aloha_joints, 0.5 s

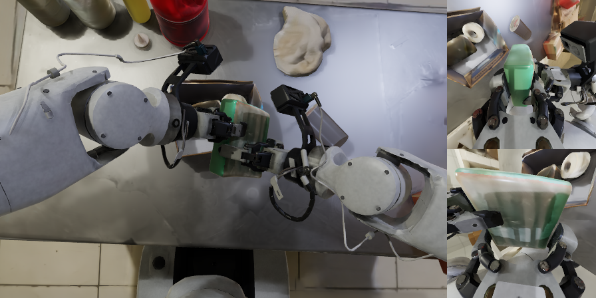R joints -139 34 138 -128 74 18 13, 353 -44 252, 25 72 -65, 5 -68 -73, 120. L joints 123 73 -122 -106 -94 -10 -27, 390 -26 285, 6 -68 -73, -24 -72 65, 31. Camera 299 2 861, 9 -2 -100, 2 -100 2
[2.154, 1.280, -2.131, -1.849, -1.637, -0.180, -0.477, 0.26, -2.427, 0.587, 2.413, -2.229, 1.297, 0.319, 0.219, 1.00]

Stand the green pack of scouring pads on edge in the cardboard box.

[2.156, 1.280, -2.135, -1.847, -1.638, -0.182, -0.477, 0.00, -2.238, 0.382, 2.368, -2.249, 1.181, 0.415, 0.514, 1.00]
